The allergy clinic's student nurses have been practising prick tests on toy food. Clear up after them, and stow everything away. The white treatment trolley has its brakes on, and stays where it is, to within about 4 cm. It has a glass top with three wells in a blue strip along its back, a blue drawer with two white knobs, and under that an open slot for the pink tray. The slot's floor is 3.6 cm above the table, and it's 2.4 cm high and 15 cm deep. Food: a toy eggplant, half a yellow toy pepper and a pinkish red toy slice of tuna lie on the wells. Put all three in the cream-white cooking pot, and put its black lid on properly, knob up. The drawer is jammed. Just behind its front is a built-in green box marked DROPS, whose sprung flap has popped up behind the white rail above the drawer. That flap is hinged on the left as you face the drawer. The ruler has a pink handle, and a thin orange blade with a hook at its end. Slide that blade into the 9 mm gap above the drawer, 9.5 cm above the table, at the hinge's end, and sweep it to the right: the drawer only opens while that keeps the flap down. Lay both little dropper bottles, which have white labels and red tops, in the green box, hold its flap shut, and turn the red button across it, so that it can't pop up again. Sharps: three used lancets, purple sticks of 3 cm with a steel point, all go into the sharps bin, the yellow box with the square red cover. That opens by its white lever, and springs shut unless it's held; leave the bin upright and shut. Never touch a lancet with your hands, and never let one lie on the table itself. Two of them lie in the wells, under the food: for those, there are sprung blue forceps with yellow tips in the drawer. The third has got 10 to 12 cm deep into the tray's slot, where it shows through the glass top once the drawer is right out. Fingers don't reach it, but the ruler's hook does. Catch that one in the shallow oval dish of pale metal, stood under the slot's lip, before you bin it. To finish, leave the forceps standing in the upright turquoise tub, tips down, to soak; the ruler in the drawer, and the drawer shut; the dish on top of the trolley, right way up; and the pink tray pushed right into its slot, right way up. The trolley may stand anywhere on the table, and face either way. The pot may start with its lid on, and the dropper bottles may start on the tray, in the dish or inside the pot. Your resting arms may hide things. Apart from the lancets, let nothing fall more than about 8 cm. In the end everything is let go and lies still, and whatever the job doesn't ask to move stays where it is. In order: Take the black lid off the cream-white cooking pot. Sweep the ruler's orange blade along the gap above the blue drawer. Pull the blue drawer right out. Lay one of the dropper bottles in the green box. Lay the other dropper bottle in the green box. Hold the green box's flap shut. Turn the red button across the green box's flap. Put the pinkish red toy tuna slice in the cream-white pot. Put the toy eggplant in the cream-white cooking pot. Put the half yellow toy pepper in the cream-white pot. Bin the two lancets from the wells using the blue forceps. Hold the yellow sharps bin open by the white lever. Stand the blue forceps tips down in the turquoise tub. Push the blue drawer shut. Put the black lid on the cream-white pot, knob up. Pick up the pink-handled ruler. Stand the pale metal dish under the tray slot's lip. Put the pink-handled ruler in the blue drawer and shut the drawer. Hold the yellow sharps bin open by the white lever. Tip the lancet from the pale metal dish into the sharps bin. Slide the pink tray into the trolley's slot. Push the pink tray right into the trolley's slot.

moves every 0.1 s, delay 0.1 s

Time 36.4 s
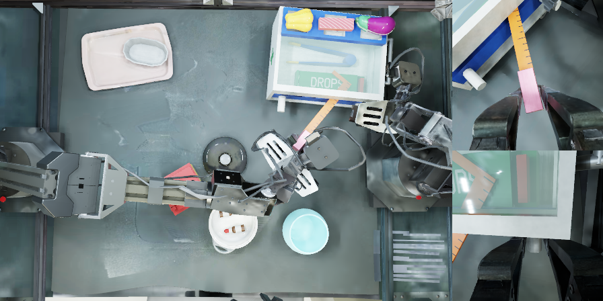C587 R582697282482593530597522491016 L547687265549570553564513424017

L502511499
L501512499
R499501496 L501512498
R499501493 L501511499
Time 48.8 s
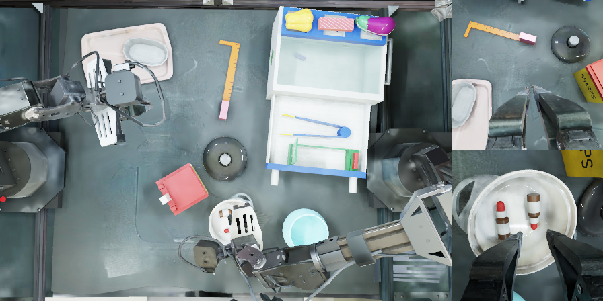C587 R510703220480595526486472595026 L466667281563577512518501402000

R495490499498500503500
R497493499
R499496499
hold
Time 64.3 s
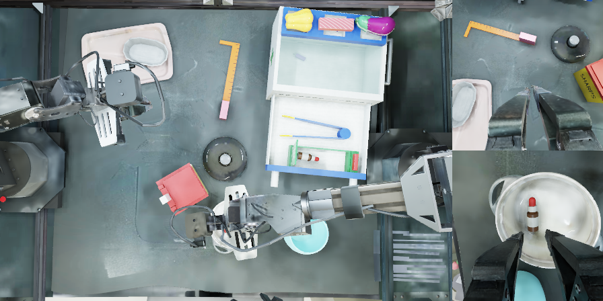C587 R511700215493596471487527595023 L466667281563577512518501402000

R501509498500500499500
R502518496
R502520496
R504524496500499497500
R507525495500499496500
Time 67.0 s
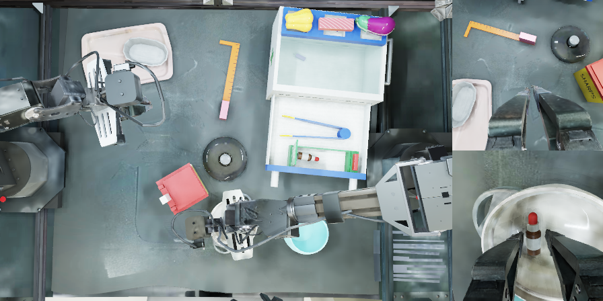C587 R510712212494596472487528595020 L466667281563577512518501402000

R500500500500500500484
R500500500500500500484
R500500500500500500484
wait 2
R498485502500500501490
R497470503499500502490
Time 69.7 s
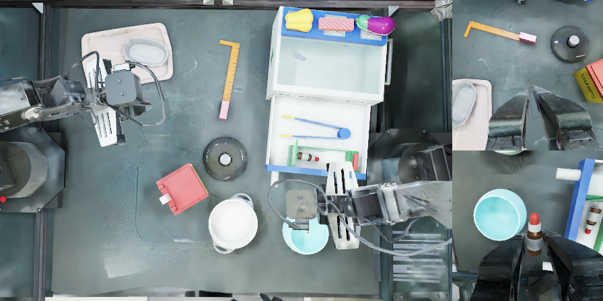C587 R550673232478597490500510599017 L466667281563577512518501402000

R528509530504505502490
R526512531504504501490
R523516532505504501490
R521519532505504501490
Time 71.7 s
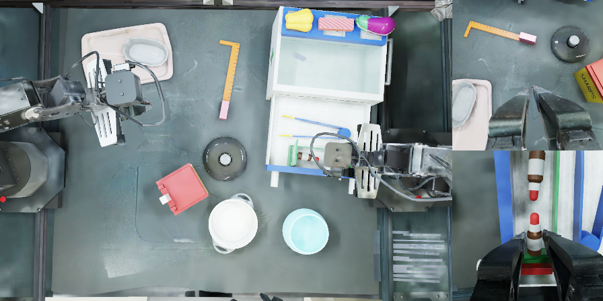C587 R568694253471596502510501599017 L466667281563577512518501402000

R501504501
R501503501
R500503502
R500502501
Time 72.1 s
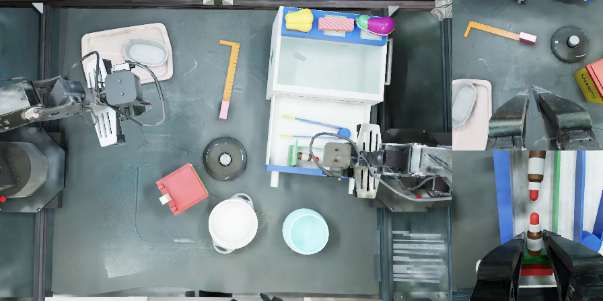C587 R568694253472596502510501599017 L466667281563577512518501402000

hold
hold
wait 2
R499499500500500500514 L514499496500503499500
R499499500500500500507 L527497492500505497500
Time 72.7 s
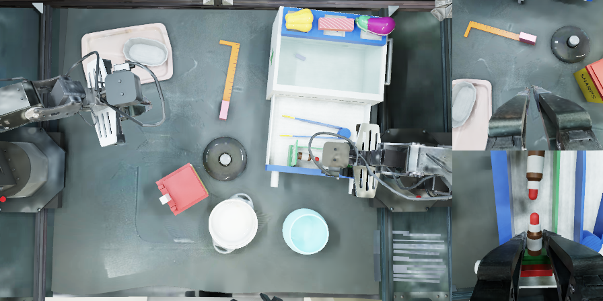C587 R568695254473596502511501599018 L467667281563577512518500402000

L536497487500507496500
L538497486500508496500
R498485500500500501500 L538497486500508496500
R497470500500500502500 L538497486500507496500
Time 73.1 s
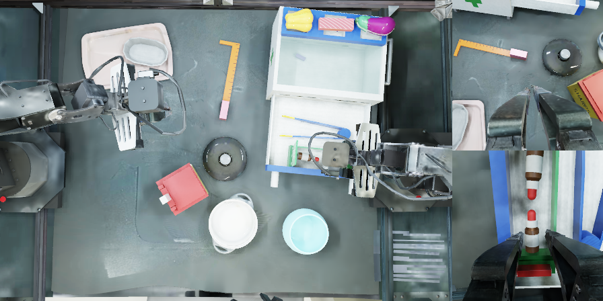C587 R569694254474596502510500599023 L479667277567574506509500400000

R498468501499506502500 L538497486500507496500
R502474501497512502500 L538497485500508496500
R505484501495518501500 L539496486500508496500
R505489502493521501500 L538496486500507496500
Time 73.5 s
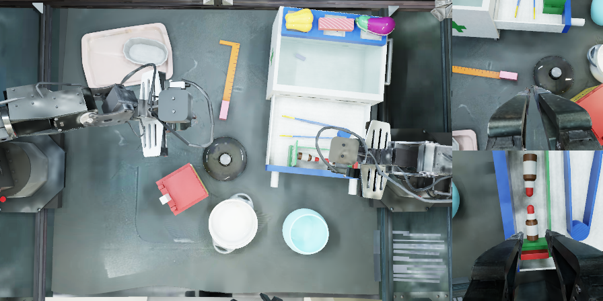C587 R569686254472596503522504597023 L492667272570571500500499400000

R506493501492522500494 L538496485500507496500
R507495501493523500494 L538495485500508495500
R507497501493522500493 L538495485500508495500
R507497500493521501500 L538495484499507495500
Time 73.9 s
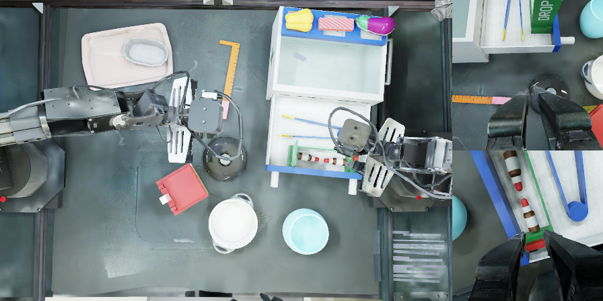C587 R572684254473596502545511589018 L504667268572569494492500400000

R508498501493522500495 L537495485499507496500
R509500501493523500500 L538494484500508496500
R510501500492522499495 L537494485500508495500
R510502500492522499500 L536493484499508495500
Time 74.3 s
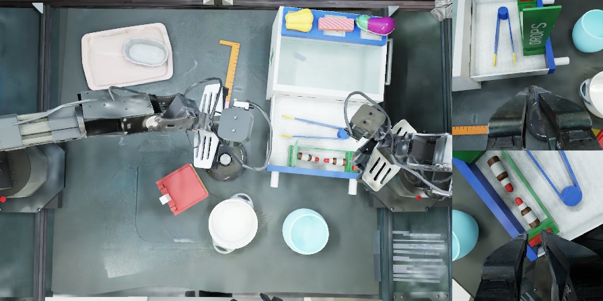C587 R574683255472596501567519572011 L517668264574566488484500401000

R508503500495515499500 L524493488499505497500
R507503500496513499500 L521492489500504497500
R507502500496512499500 L521492489500504497500
R508503500495513499500 L521492489500505496500
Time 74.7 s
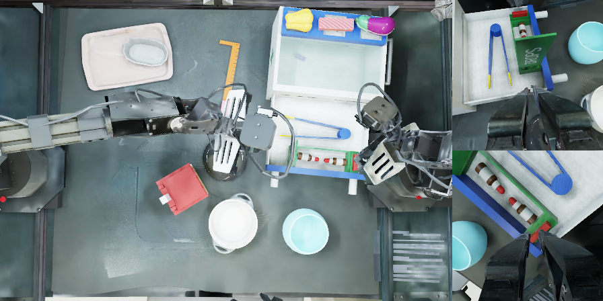C587 R576683255473596500581523554008 L527668260575564483478500402000

R507503500496510499500 L515493491500504497500
R507503499495513499500 L508491495500502498500
R509503499494518498500 L503492496
R510502500493521498492 L501492497
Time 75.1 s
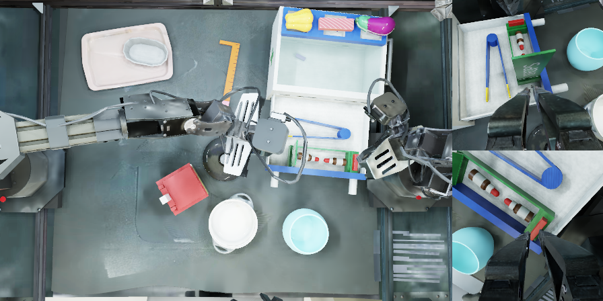C587 R578683255473596499589526538008 L531668259575563481475500403000

R511502500493522499492 L501492497
R511502500492522499500 L500492497
R510503500492522499500 L501492497
R511504500492522498500 L500494497
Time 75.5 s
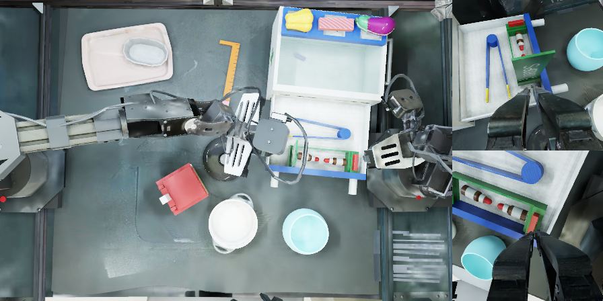C587 R580682255472596498595528515000 L531668259575563481475500403000

R511505499492522497500 L499496498
R508504499494514498500 L499496500
R505504499497506498500 L499497500
R503503499 L499497500
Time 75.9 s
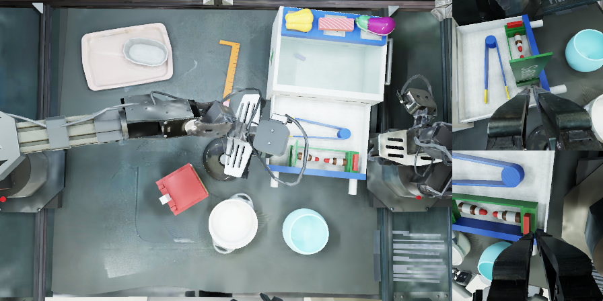C587 R583683256473596497596527491000 L531667258575563480475500403000

R502503498 L499497500
R502503498 L499497500
R502503498 L499497500
R501502498 L499497500
R501502499 L498497500
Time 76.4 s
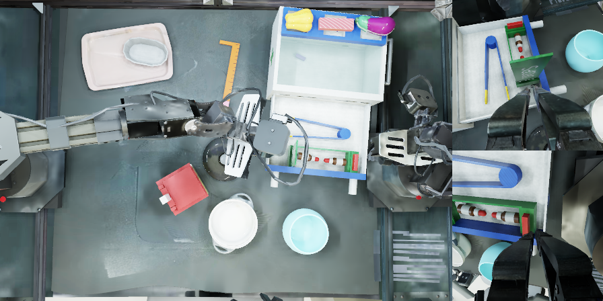C587 R583683255473596496596526490000 L531667258576562480475500403000

L498497500
hold
hold
hold
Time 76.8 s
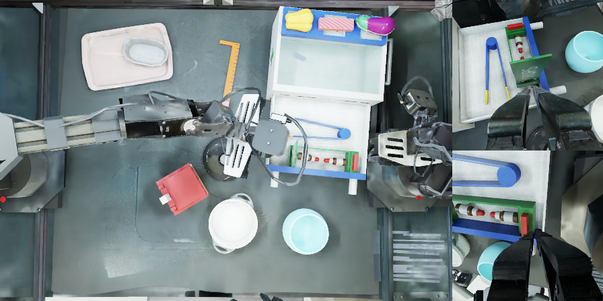C587 R583683255474596496596526490000 L531666258576562480475500403000

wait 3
R499511499499500500500 L514496497500501500500
R499523499498500499500 L528491494500501499500
R499519499 L525496494
R498513500 L528502493
R497510500 L534503494500501501500
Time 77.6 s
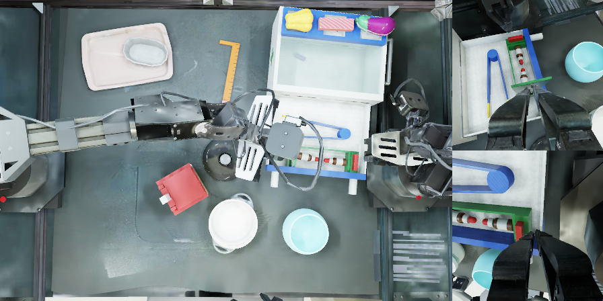C587 R583690255475597494596524489000 L538662256577561480474501404000

R498508500 L540507494
R499504499 L542511494
L538520495
L535527496
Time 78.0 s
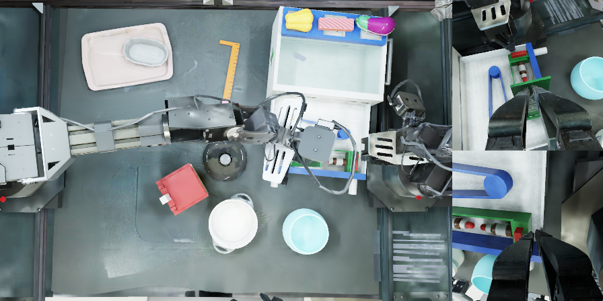C587 R583692256475597495596524488000 L551664255576561479473501404000

L529534496
L524538498
R499499499 L515542498
R499498499501499502500 L508545500
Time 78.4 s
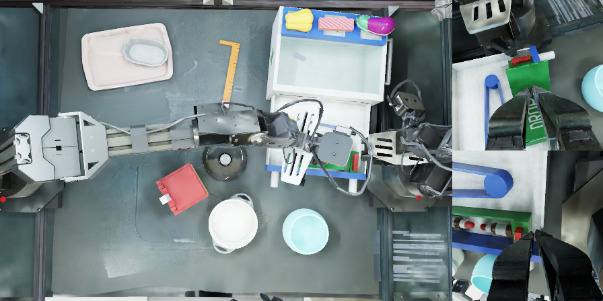C587 R583692255475597494596524489000 L559675254576561479473501404000

R499498500 L503533499
L494530500
L487528501500500501500
L488529500
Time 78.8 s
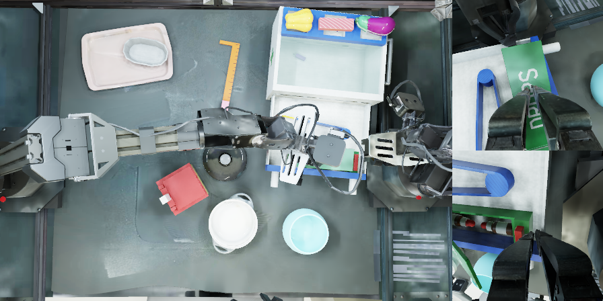C587 R583691255474596495596525490000 L558686254576561479472502404000

L493523502499499501500
L497517501
R495499502 L498511501
R490500502500500499500 L499509503
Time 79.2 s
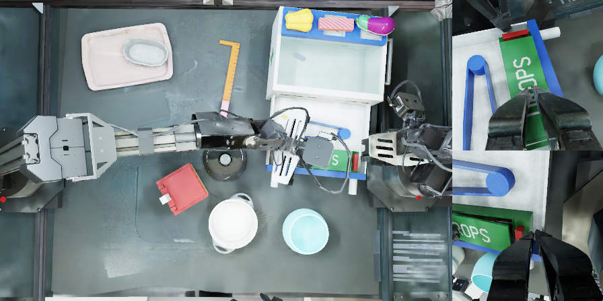C587 R582691255474596495596526490000 L557689254577561479472501404000

R487500501 L498509501
R486498502 L498509501
R489496503 L499508502
R488496503 L499508501
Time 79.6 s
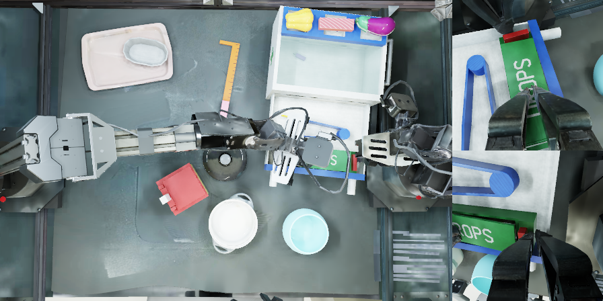C587 R580692255476597494597523491000 L557690254577561479472501404000

R487496502 L499508503
R487496502 L499508501
R487496502 L499506501
R486496502501502503500 L500503501
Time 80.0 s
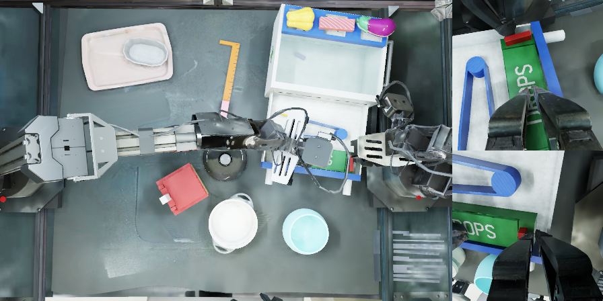C587 R578692255477597494597523491000 L557691254576561479472501404000

R487496502501502503500 L499503501
R490496502 L499503501
R492496502 L499503501
R493496502 L500503501
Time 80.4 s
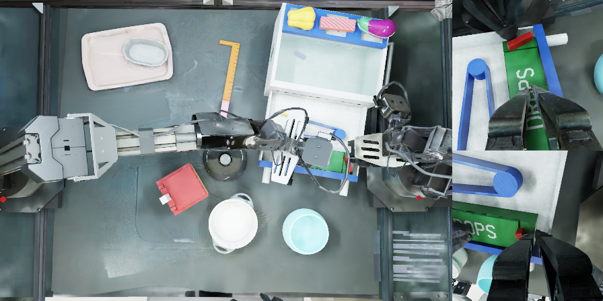C587 R577692255476597494597523490000 L557691254576561479472501404000

R493496502 L500502501
R493496502 L500502501
R493496502
R493496502 L500502501
R493496502 L500502501
R492496502 L500502501
R493496502 L500502501
R493496503 L500502501
R493496503 L500502501
R493496502 L500502500
R493496502 L500502501
R493496502 L500503501
R493496502 L500505501
R493496503 L500506501
R493496502 L499507501
R493496502 L499507501
R493496502 L499507501
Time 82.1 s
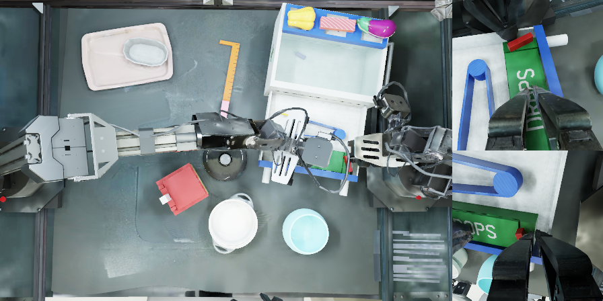C587 R577692255476597494597523490000 L557691254577561479473501404000

R493496503 L498508501
R493496502 L498507501
R493496502 L498507501
R493496503 L498507501
R493496503 L498506501
R493496502 L498507500
R493496502 L498506501
R493496502 L498507501
R493496502 L498507500
R493496502 L498506501
R493496502 L498507501
R493496502 L498506501
R493496502 L498507501
R493496503 L498507500
R495495501 L498506500
R498495501 L498503501
R500494500 L498504499
R502495499 L498505501
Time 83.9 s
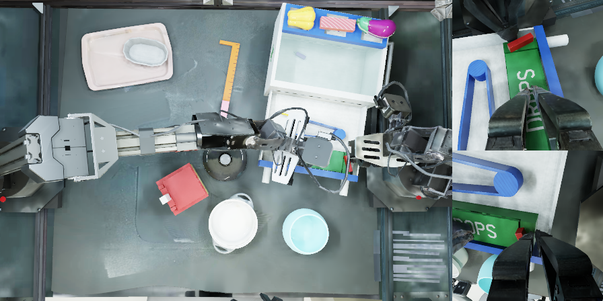C587 R577692255475597495597524491000 L557691254577560479473501404000

R501496499 L499504501
L498505501
L498504500
L498505501
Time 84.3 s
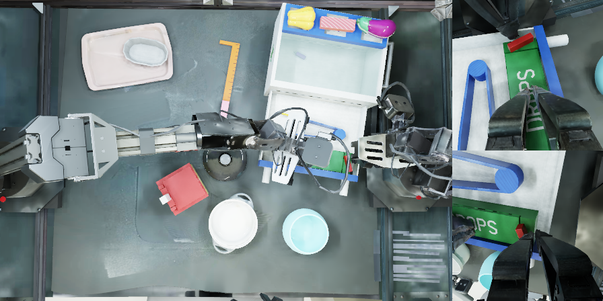C587 R577691254474596495596526491000 L557691254577560479473501404000

L498505500
L498505500
L498505500
L498505500
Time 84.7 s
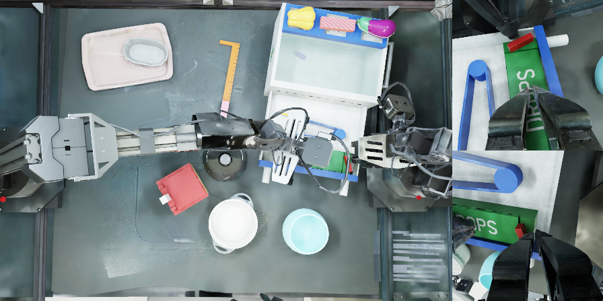C587 R577691254474596495596525490000 L557691254577560479473501404000

L498505500
L498505501
L498505501
L498505501
L498505500
R500499505 L498505501
R498498509 L498505501
R495499509 L498505501
R490498508 L498505501
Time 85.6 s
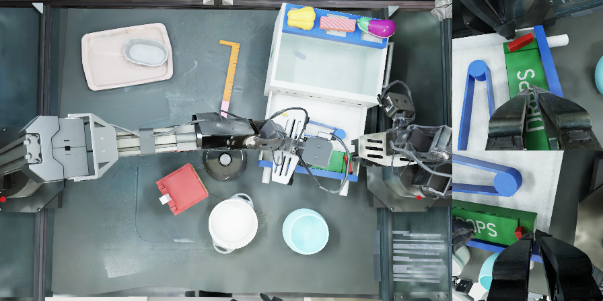C587 R577691256475597495596525489000 L557691254577560479473501404000

R491497504 L498505500
R491497502 L498505501
R489497501 L498504499
R489497501 L498505500
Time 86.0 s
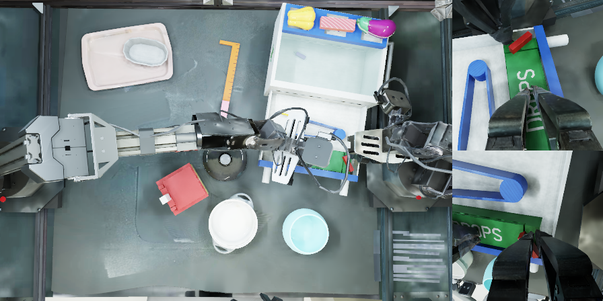C587 R575691257475597495596524489000 L557691254577560479473501404000

R489497500 L498505500
R489497498 L498505500
R489497498 L498505500
R492497499 L498505501
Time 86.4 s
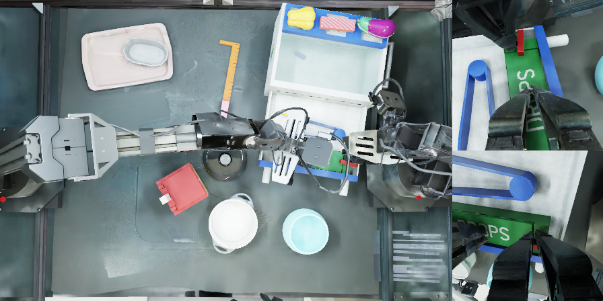C587 R572691256475597495596525489000 L557691254577560479473501404000

R495497501 L498505500
R496497501 L498505500
R497497501 L498505501
R497498501 L498505500
R497497501 L498505500
R498498501 L498505500
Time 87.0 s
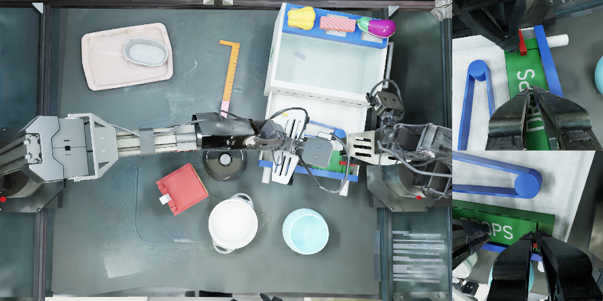C587 R572691256474597495596525489000 L557691254577560479473501404000

L498505500
L498505501
L498504500
L498504501
L498504500
L498505499
L498505501
L498504500
L498505501
L498492500
L498480500
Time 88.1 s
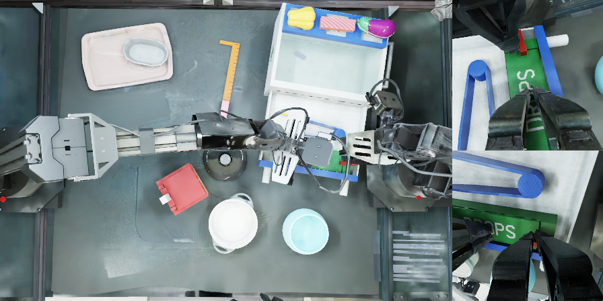C587 R571690256474596495596525489000 L557691254577561479473501404000

R500487503 L486476500501496503500
R500474507500500501500 L476470501503491504500
R499474518501492500500 L467469499505488505500
R499480527502485498500 L464467496506487504500
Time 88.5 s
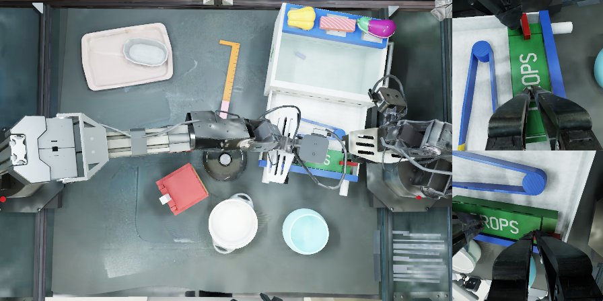C587 R571685257474596495596525492000 L550690256572568486481499402000

R498487533503482497514 L463467494507487503500
R497489534503481498507 L463467495507487502500
R496490535503480498506 L463469497507487503500
R496490536503479498500 L462472498507486504500
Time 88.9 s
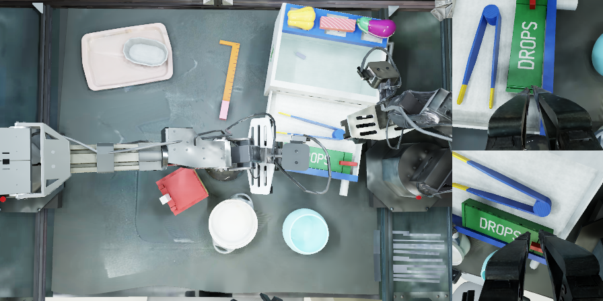C587 R570680269478597493596522517007 L536686255566575503501503400000

R496490536503479498508 L462473498506486504500
R497490536503479498507 L462473498506487504500
R497490537503479498509 L462474498506486505500
R498490537504479498506 L461476498506486505500
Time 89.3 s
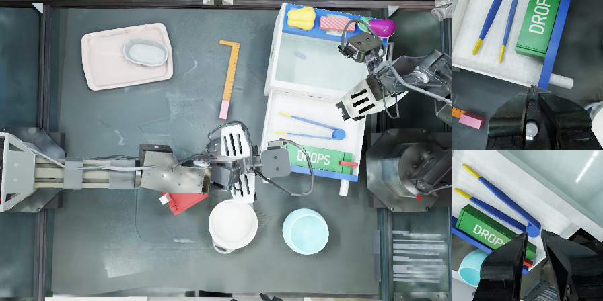C587 R568677283484598491586518547016 L520682256554581521522511403000

R497490536504479498509 L461477498506486505500
R497489536504479498506 L461478498505486505500
R497489536504479498509 L460479498505485506500
R497488537504479499506 L460480499505485506500
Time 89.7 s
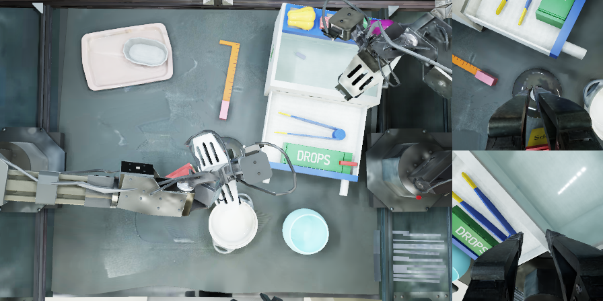C587 R567675294489599491572514568025 L508679256542584534536519409000

R498488537504479499509 L460481499505485506500
R498488537504479499506 L460480498505485505500
R498488536504480498506 L459482498505485505500
R498486536504480498500 L460482498505485505500
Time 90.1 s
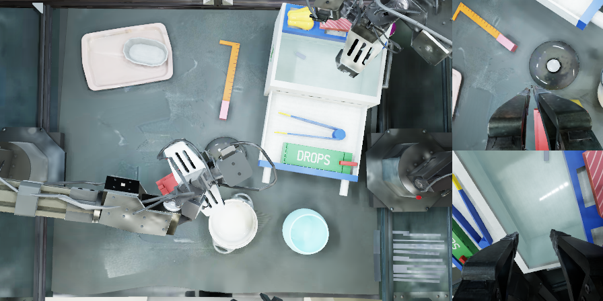C587 R566672309495600493548509587036 L491676256523585547553529420000

R498487536504479499500 L460483499505485506500
R498486536504479499500 L459483499504484506500
R499486536505479499500 L459484499504484506500
R499486536505479499500 L458485499504484507500
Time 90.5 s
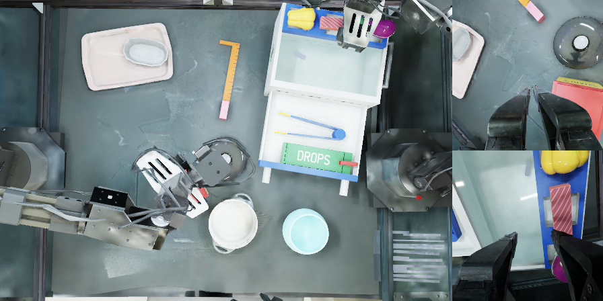C587 R564669321499600496522505598037 L477672256505584554564539434000

R500488523503487499500 L458485498504485507500
R501490510502495500500 L458486498505485507500
R501492502 L473489498503490503500
R502493500 L476490498503491503500
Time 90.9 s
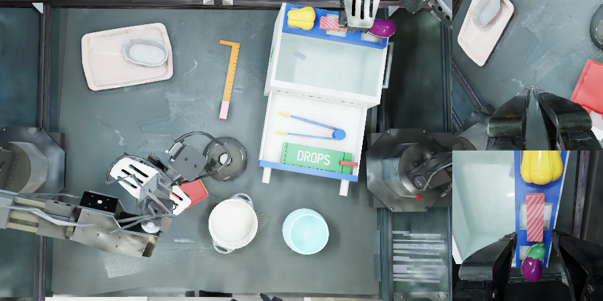C587 R564668327501600497510503599037 L465670256488581557570548447000

R501493499 L475490499503491503500
R501493499 L475490499503491504500
R501493499 L483492498502494502500
R501494500 L486493498501495501500
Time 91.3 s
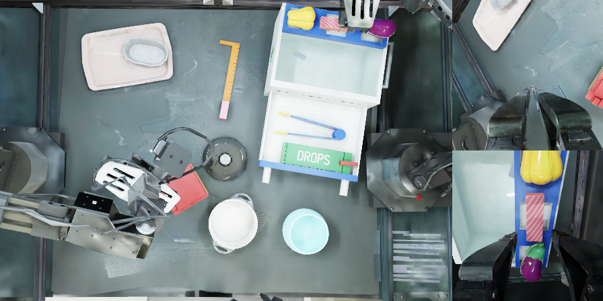C587 R564668327500600498510502599037 L457668256477578558572554457000

R501495499 L486493498501495500500
R501497500 L486493499502495500500
L488493499502495501500
L489493499501496501500
